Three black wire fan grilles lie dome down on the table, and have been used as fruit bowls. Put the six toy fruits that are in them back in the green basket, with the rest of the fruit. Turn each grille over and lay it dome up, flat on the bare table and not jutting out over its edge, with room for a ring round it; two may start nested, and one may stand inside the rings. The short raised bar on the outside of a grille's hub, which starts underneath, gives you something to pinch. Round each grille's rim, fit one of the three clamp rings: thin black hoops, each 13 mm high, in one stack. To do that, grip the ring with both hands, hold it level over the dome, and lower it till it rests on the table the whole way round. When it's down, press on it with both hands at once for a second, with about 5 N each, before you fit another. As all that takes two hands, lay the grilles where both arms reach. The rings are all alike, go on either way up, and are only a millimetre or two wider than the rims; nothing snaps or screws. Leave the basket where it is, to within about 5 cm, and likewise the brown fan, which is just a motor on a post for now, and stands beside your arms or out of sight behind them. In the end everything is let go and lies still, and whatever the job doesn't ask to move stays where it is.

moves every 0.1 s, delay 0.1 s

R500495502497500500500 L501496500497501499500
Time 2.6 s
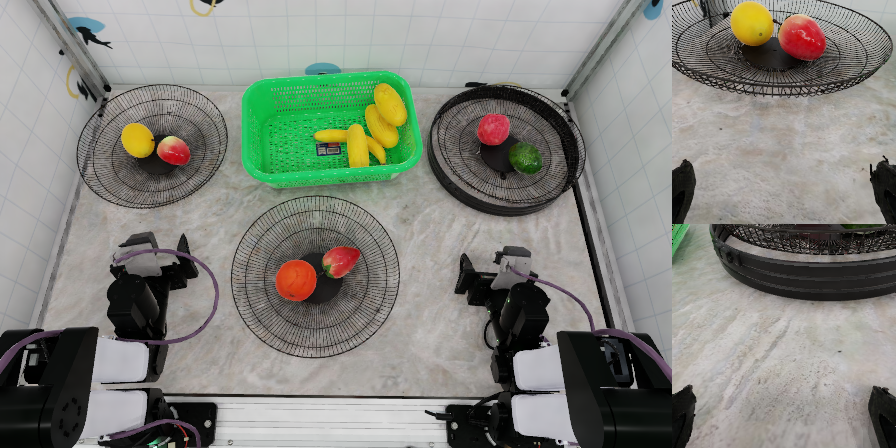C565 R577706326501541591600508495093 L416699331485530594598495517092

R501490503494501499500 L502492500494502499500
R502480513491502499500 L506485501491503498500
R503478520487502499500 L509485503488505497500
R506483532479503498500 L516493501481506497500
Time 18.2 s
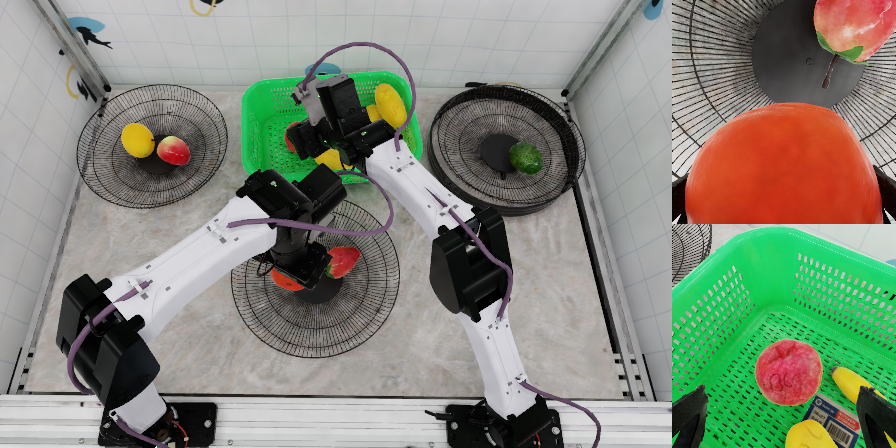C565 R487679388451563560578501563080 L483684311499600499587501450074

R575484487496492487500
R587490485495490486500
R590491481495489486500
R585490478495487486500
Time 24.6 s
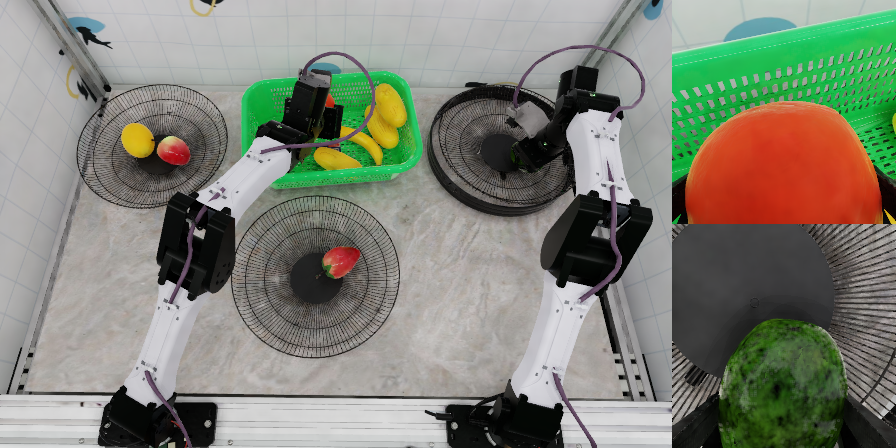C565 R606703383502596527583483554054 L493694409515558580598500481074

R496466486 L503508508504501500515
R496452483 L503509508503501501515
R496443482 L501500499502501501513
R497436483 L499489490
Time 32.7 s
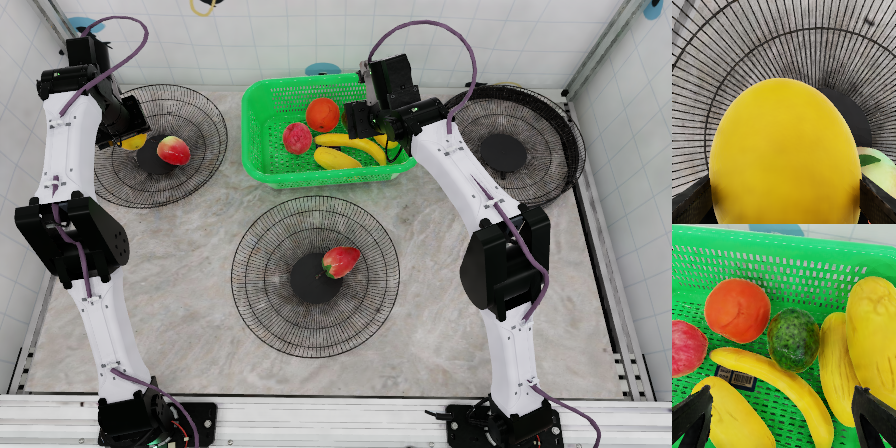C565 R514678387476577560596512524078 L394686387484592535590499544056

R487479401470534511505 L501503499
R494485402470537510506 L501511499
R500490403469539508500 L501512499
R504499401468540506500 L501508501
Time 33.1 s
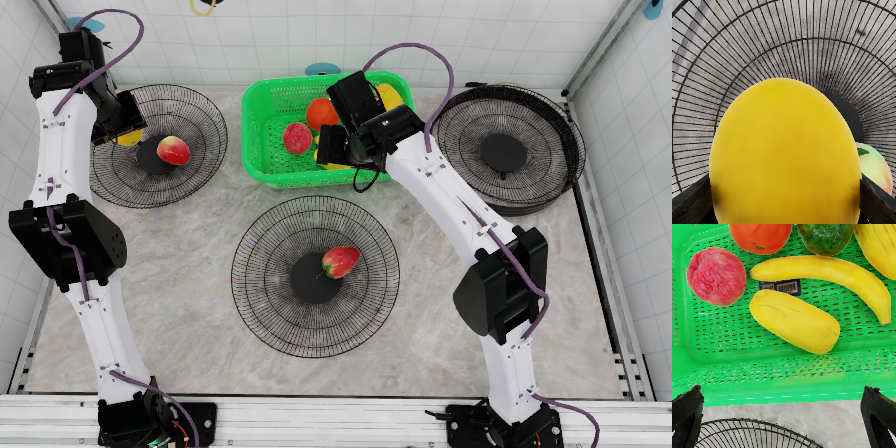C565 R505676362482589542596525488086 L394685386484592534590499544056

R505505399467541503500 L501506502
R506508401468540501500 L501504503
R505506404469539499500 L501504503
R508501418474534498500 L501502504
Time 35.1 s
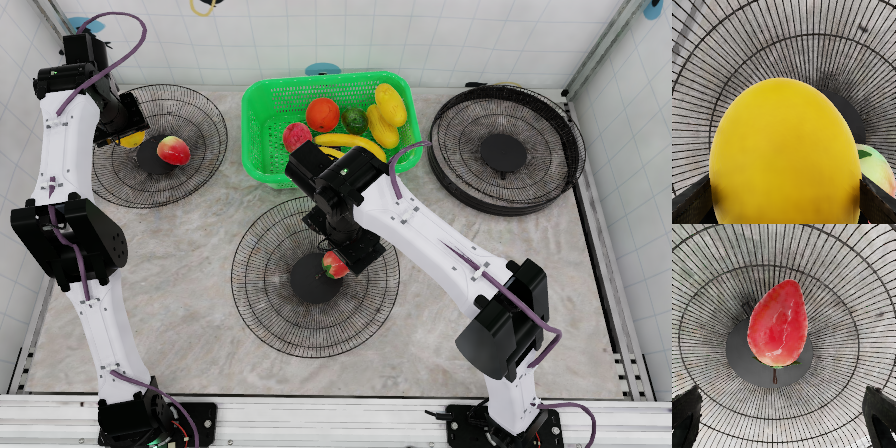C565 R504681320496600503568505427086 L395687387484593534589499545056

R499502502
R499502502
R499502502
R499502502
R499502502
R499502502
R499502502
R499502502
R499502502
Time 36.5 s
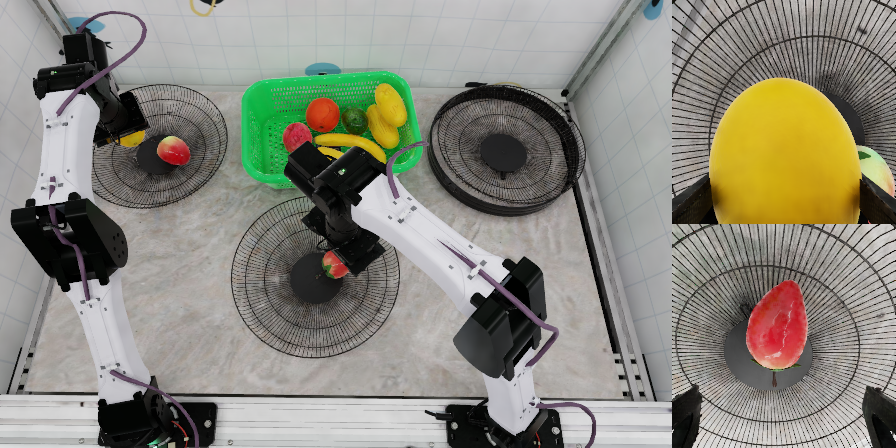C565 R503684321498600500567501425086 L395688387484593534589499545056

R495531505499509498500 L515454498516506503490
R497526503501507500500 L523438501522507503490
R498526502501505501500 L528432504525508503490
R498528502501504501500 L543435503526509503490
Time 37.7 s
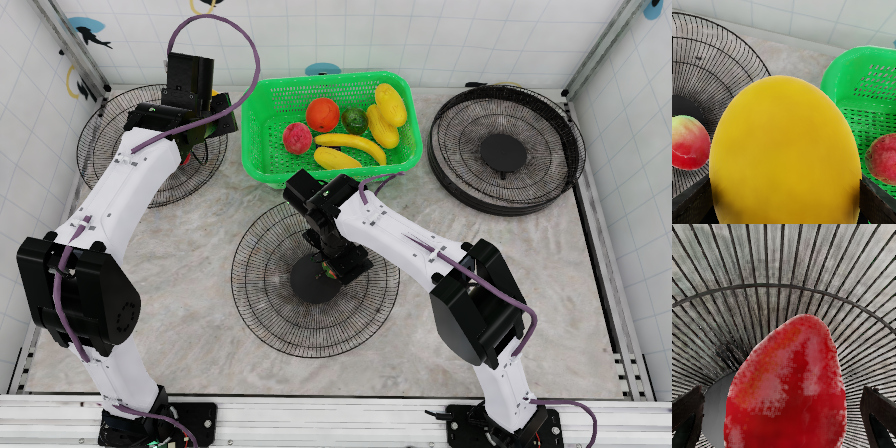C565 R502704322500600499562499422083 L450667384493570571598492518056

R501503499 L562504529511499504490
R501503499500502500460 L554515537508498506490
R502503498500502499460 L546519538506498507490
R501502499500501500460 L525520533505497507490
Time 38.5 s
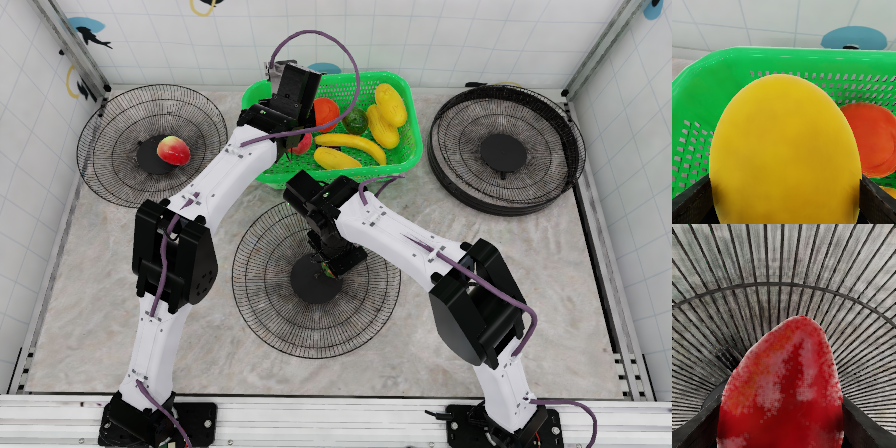C565 R502705322500600499560500420047 L477685400488566574599501515056

L486533532504499501490
L488527532505499500490
L490529527
R500485500 L494527516
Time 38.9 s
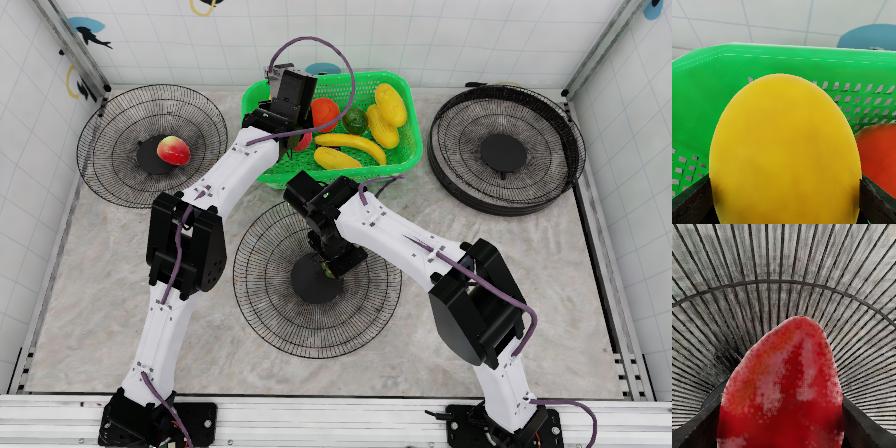C565 R502706322500600499560500420047 L474692409486561578598499518056

R500472499 L497525506497503502490
R501456500 L498519500496503502490
R501443501501499500490 L499508501498503501490
R513440507503492500490 L499502501499503501514
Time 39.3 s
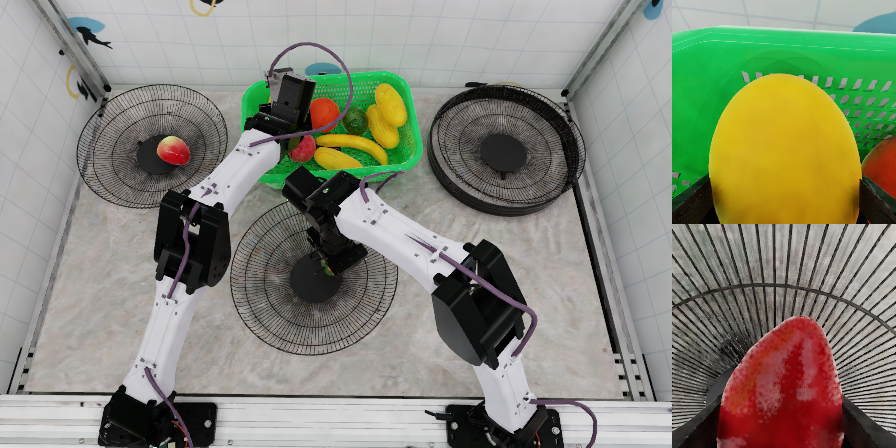C565 R501698323499600500560501420047 L473698411485563576598501519055

R528444511505485499490 L499502501499503501513
R545451518509475499490 L500490494499502500512
R556451530514469501490 L501478487
R561453535517464502490 L501465479
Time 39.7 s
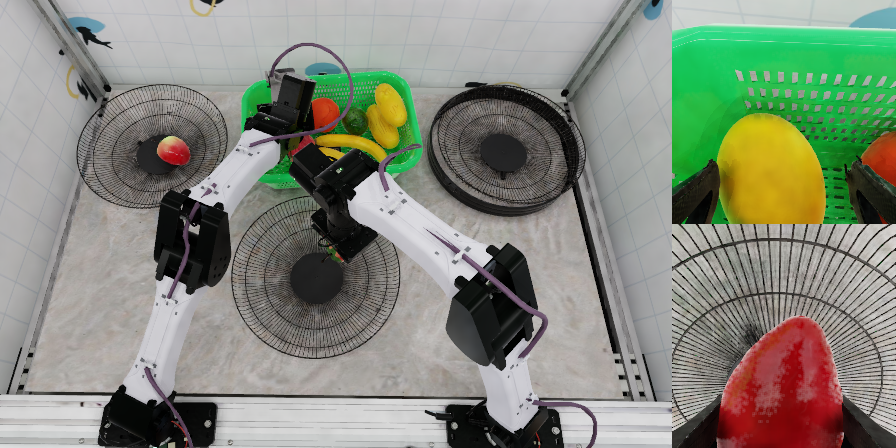C565 R510688327497600503571504430047 L473699410486564576599502516067

R556458539519460502490 L502448473
R543465537519462502490 L504430472504500498500
R532470533518465502490 L507423471505500498500
R516476523514474502490 L503434472503497497500
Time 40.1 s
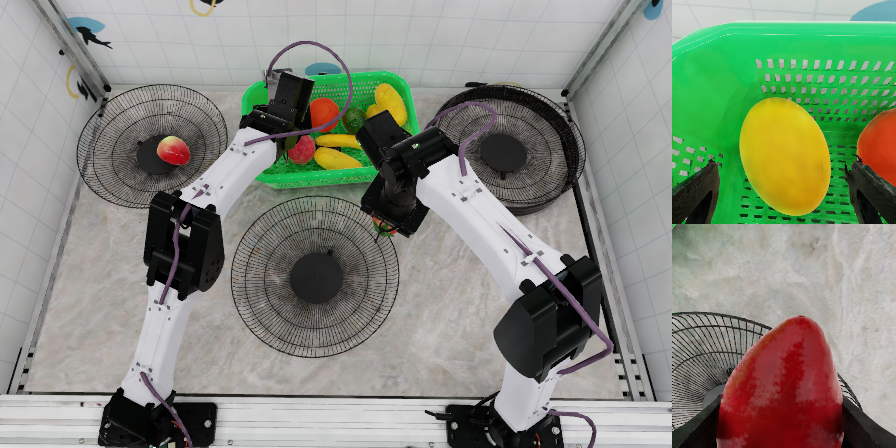C565 R528681336493599513588512455047 L473688404487565575599503515067

R504478515511482502490 L495450473500493496500
R498480510509488503490 L469468471495483492505
R497481507507492503490 L447474470493475488505
R497481507507495504490 L428473466492468485509
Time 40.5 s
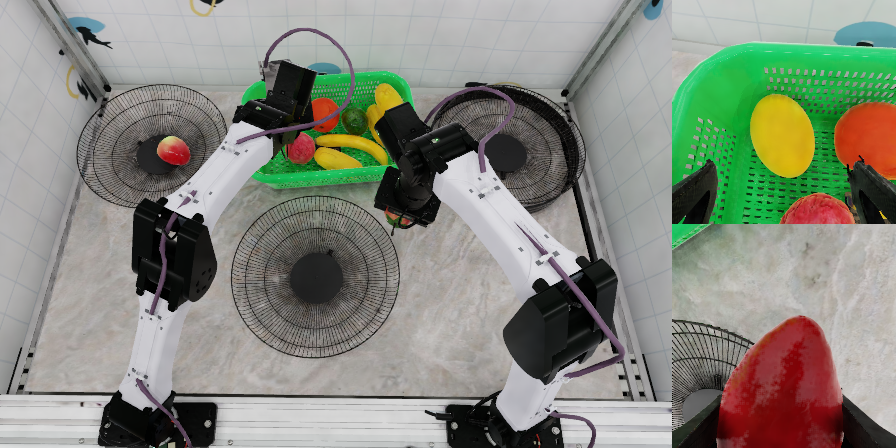C565 R530680338492599515593513466047 L472683397485570570598500521071

R497481506507496504490 L411471465492463483507
R497482506506497504490 L405480462490461482511
R498486505505499503490 L409490459488461481508
R499492505503500502490 L419503458485463480506
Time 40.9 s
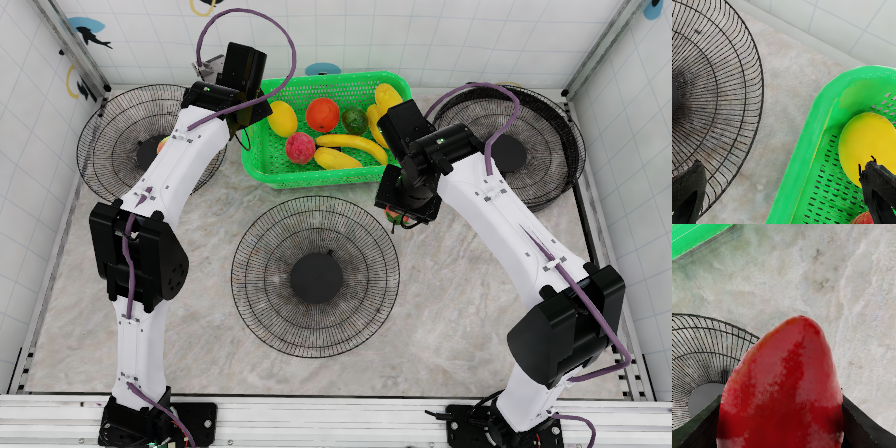C565 R529676339489598519594516471047 L442678391472578556582489556084

R500495505 L427509459483465480500
R500496504 L446506467485471481500
R499497503 L460509475486476484500
R499499502 L482518478487485489500
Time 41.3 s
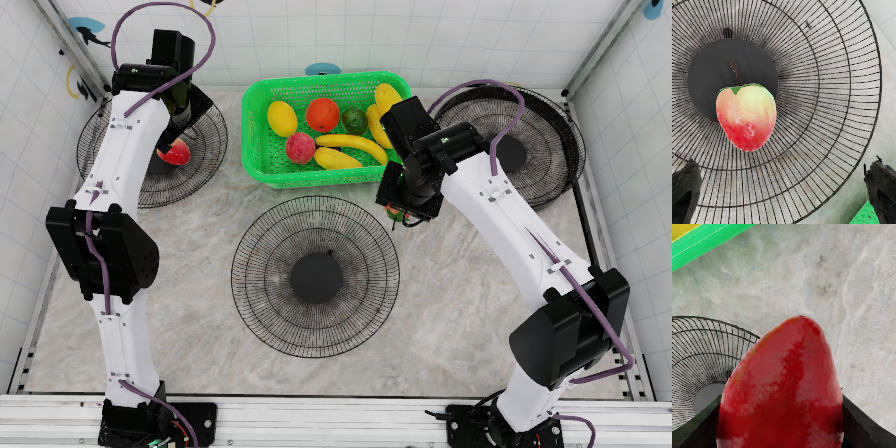C565 R529675340488597521594518471047 L419677386472588539558483580086

L497520479488492493500
L505513481491496495500
L504506486494497497500
L503505489495497498500
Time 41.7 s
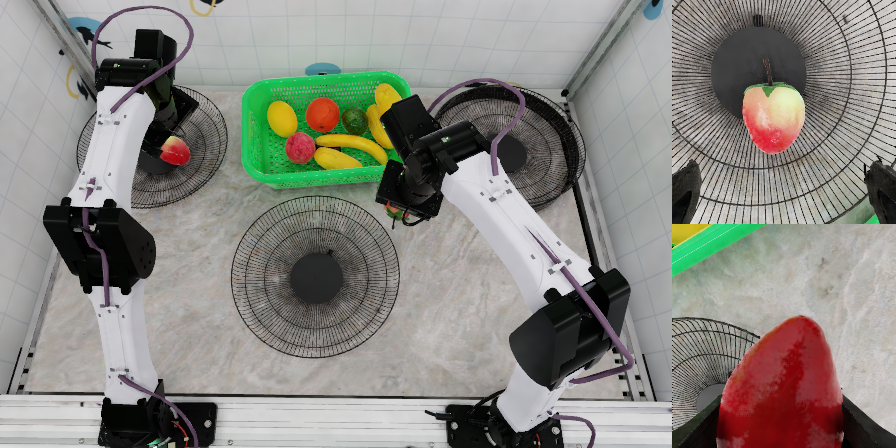C565 R529675340488597521594518471047 L418681383475591532553485583086

L502504490496497499500
L502503492497498499500
L502502495
L502502497
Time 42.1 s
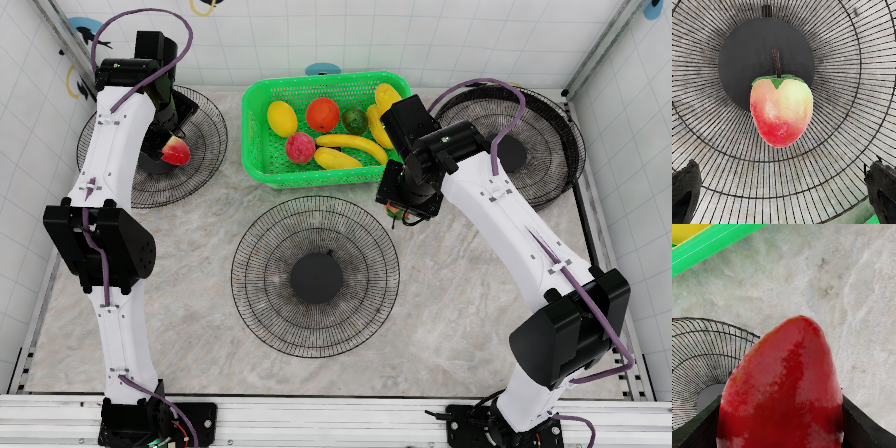C565 R529675340488597521594518471047 L418681381476593529551487585086

L501501498
L501501498
hold
hold
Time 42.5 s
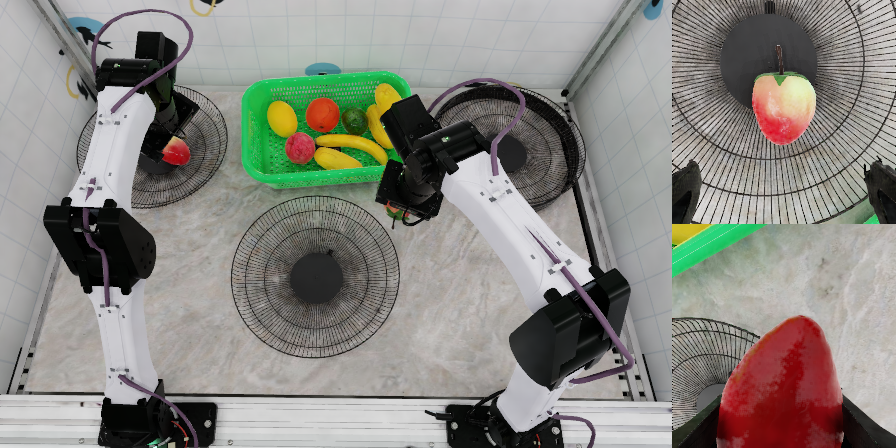C565 R529675340488597521594518471047 L418682381476593528551488585086

hold
L500498501
L500497501
L500497501
L500497501
L500497501
L500497501
R500492507506497502490 L496508505499502500500
R500483513512494505490 L492520509497504500500
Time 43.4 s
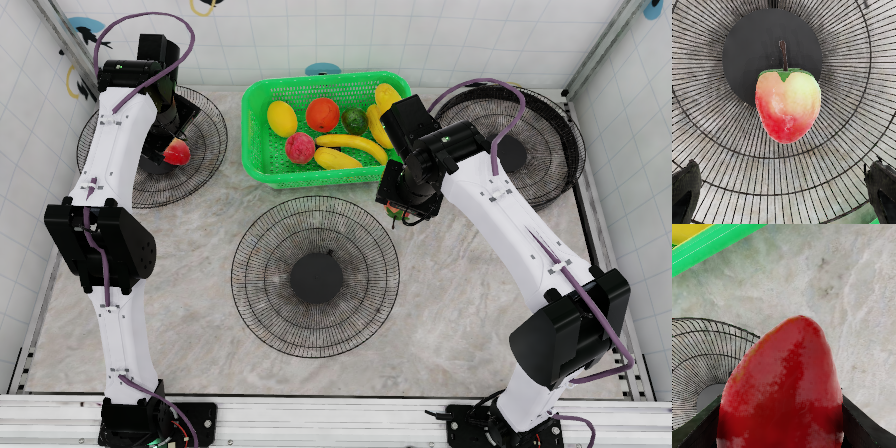C565 R529675340488597522594519471047 L418683380476593527551489585086

R499473535519489506490 L489533513496505499500
R500465551524484506490 L486546517495506499500
R494468568525478501490 L483549520497504500500
R487476579525474496490 L482547520
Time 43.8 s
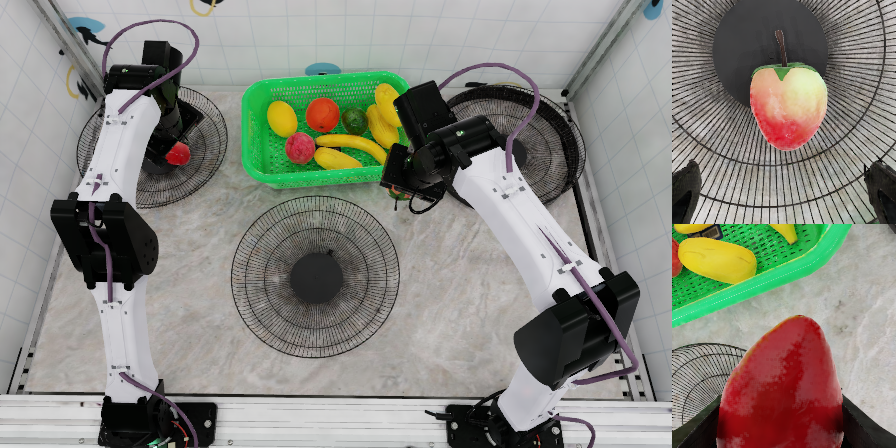C565 R530665353479590539595529484047 L417692382478595523554493584086

R476504580520470487490 L484543518
R472529574514468479490 L487541517
R474543557509469475490 L489532515
R479547541506471474490 L490523512
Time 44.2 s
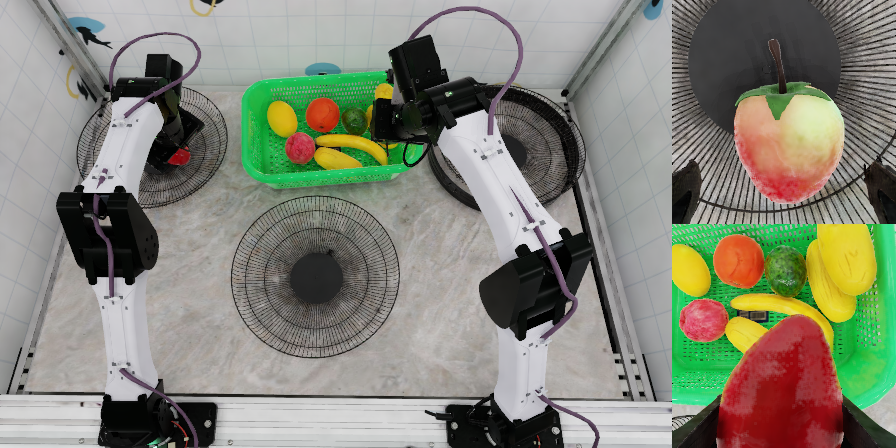C565 R521668381476583550597518516047 L415701385478595523555493583086

R488551520502480479490 L491516509
R491551511500487485490 L491513507
R493552509499493491490 L491513505
R492555515501496494490 L491514505
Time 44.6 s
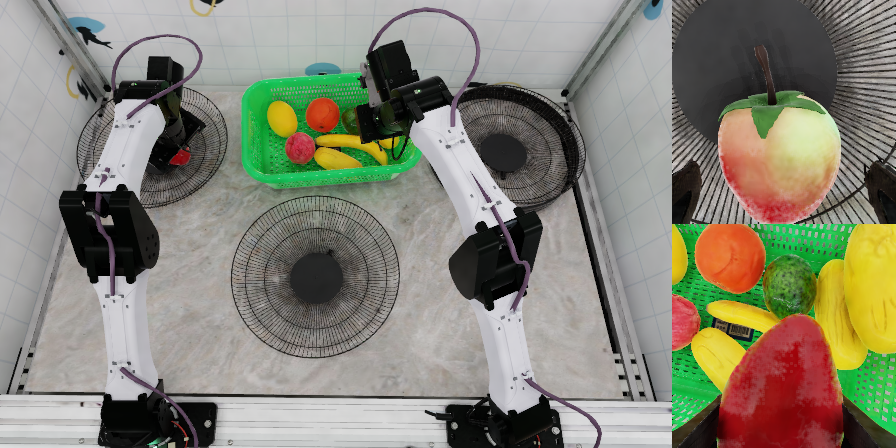C565 R519681386481586547595505530047 L415702386478594524555492583086

R492557516501497495490 L493513504499500500460
R492555515501497496490 L496510502499500500460
R493538511501497497490 L499503502500501500460
R494524507502498497490 L501500501500500500460
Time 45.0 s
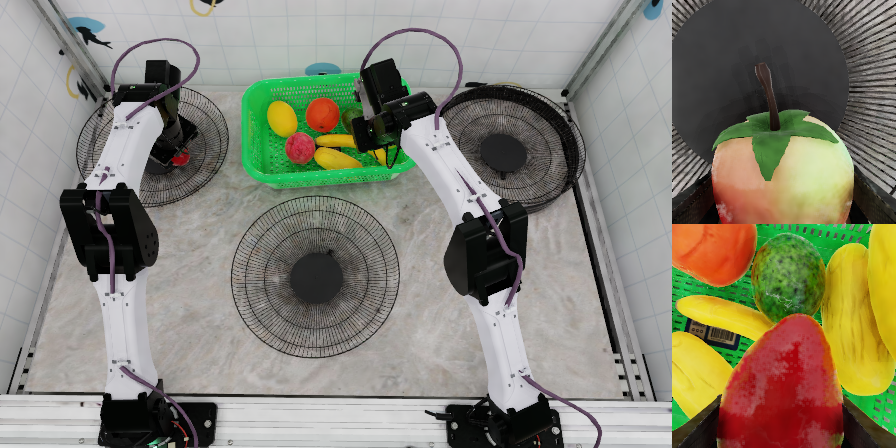C565 R518694390482587546595503531047 L413705387478595523555493583055

R496515504501498497490 L501501501500500500460
R497513502501498497490 L501500500500500500460
R497514500500498497521 L500500500
R497514500500498497521
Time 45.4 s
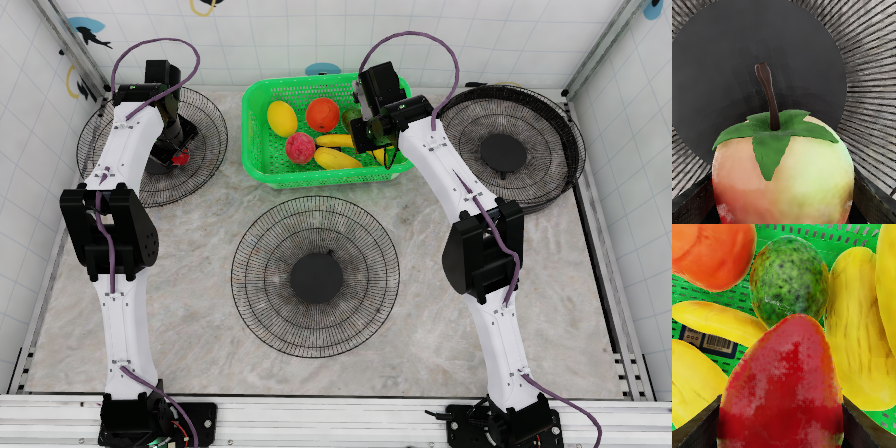C565 R517694391481586548595503532048 L413705387478595524556492583055

R498515499499499497518
R498514498499499497500
R499511498
R500505498
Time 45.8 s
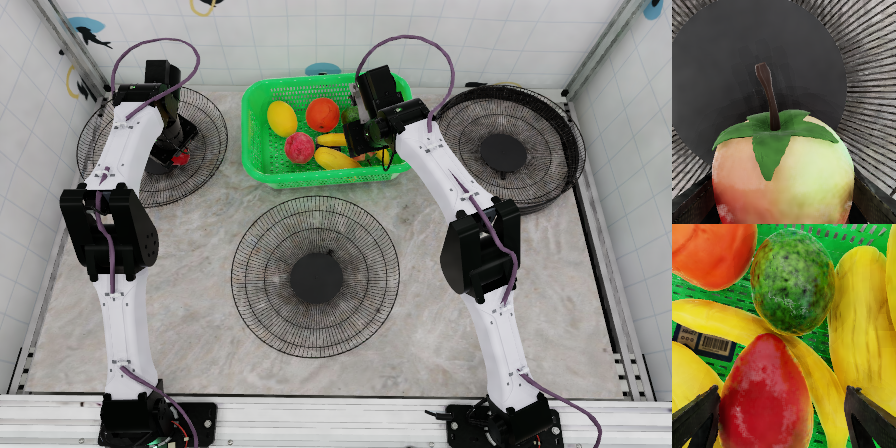C565 R516698390483586547594501533066 L413705387478595524556492583055

R502488496
R504475493
R505461488 L502489496
R507448484 L503477492
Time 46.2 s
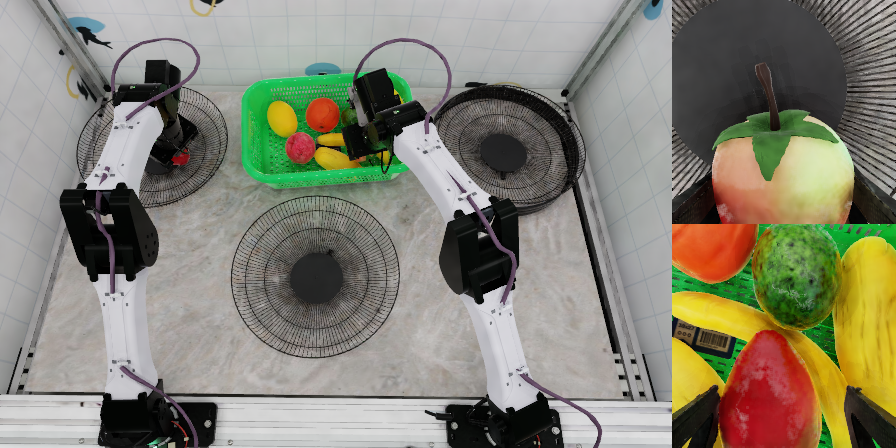C565 R517699390484587546594500533066 L413705387478595524556492583055

R507433482 L505464488
R506420482503500502500 L507450485
R514416473502504503500 L507443483
R522420463501508502500 L507440481
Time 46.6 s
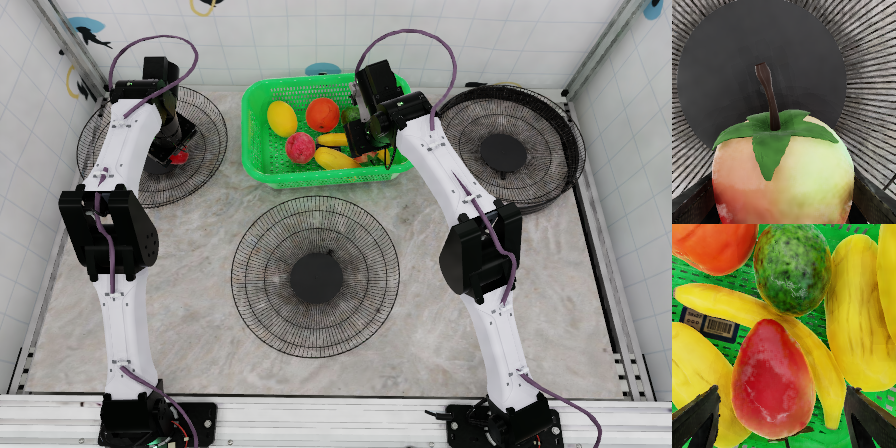C565 R518688387484588546594500533066 L413701386478595522556494583055

R538435447497513502500 L507448482
R550449438495517502500 L507454486503499500490
R558463435495518502500 L506459489504499500490
R561468439498519503500 L506461491505500500490
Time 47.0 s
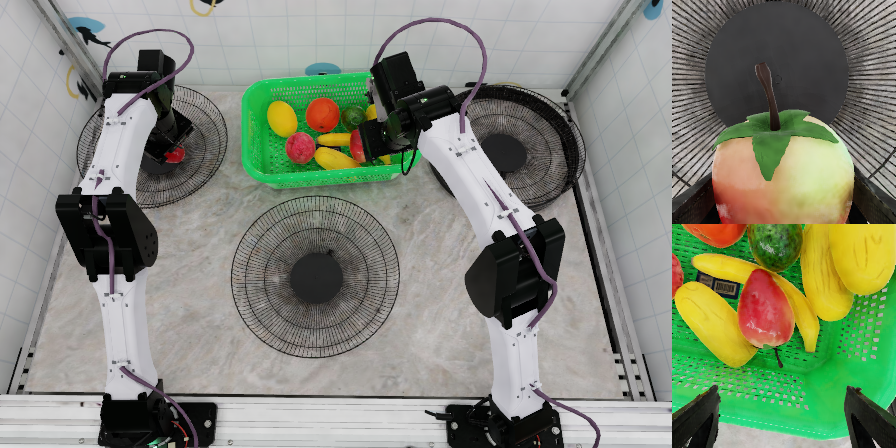C565 R528677369490591541597499525066 L413697383478595520556496583055

R561473446501517503500 L507461493505500500490
R555475451505514504500 L507461493505499500490
R542478462507508504500 L506466494505499500490
R532481471508504504500 L503473497505499500490
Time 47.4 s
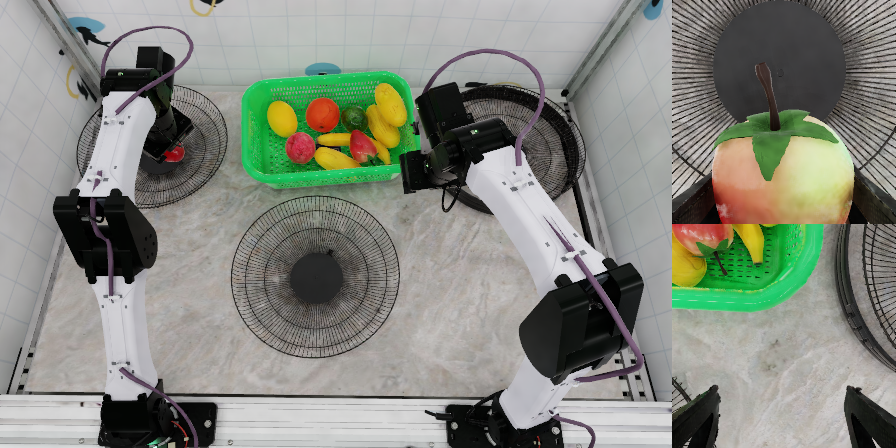C565 R546676351496593537599499513066 L414692382478595521556495583055

R518481487508502504500 L500482498504499500490
R509482495507501504500 L498495499
R503481500506501504500 L498505499
R502482498505501504500 L498510499
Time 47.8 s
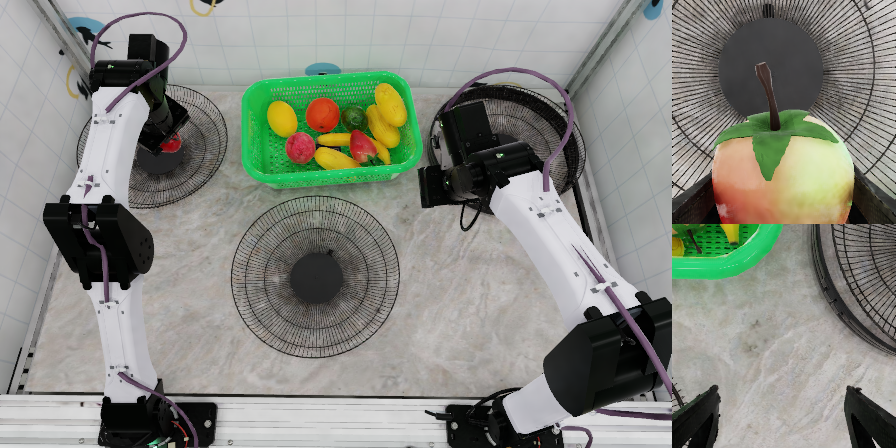C565 R550676348496591541599499512066 L415685382478594526556490582055

R503482497504501504500 L498510499
R503482496504501503500 L498510499
R503484496504501503500 L498508500
R501489497502500502500 L498506501
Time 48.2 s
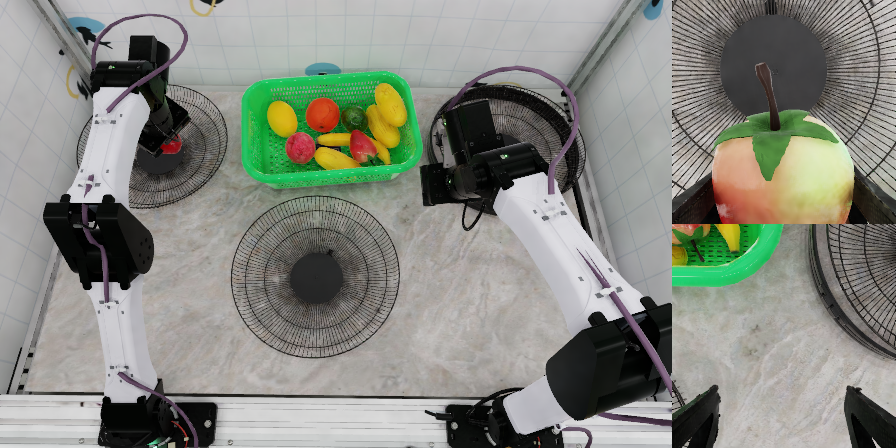C565 R550672348495590544599500511066 L415686381478594525556491583055

R500497498 L499505501
R500502499 L499505501
R500503499 L499505501
R500503499 L499505500
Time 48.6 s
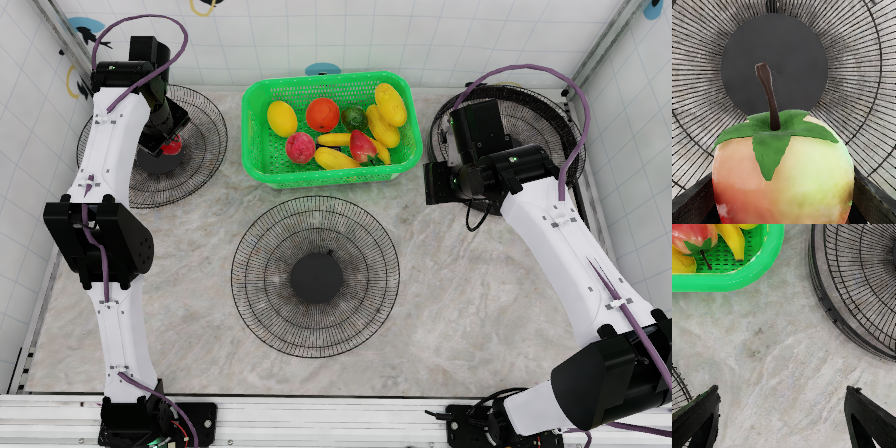C565 R550670348494589545599501511066 L415686381478594525556491583055

R500503499 L500505500
R500503499 L500505500
R500503499 L500504501
R500502499 L499504501
R500502499 L499504501
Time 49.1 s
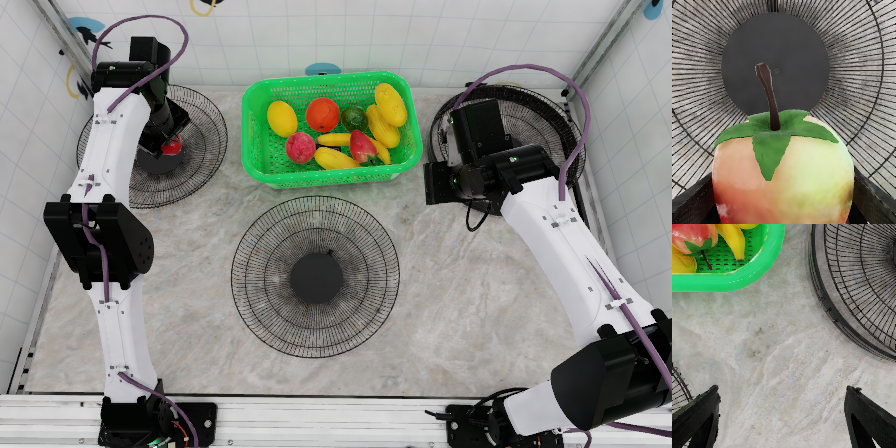C565 R550670348494589545599501511066 L415687381478594524556492583055

R500502499 L500502501
R500502500
hold
hold
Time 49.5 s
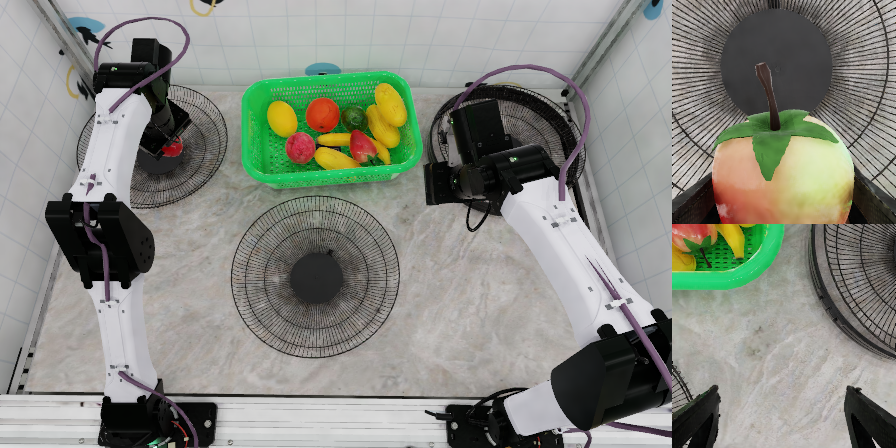C565 R551671347494589545599501511066 L415688381478595524556492583055

hold
hold
hold
hold
hold
